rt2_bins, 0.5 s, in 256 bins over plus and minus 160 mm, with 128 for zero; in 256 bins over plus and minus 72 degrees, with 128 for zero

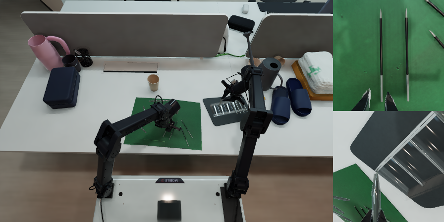R 459 -302 105, 4 47 -88, -62 -68 -39, 8. L 310 16 60, 17 -8 -98, -46 -89 -1, 17. Camera -102 11 958, 49 0 -87, 0 -100 0

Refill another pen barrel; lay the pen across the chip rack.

0 140 102 118 107 117 156 255 127 127 127 128 128 127 204
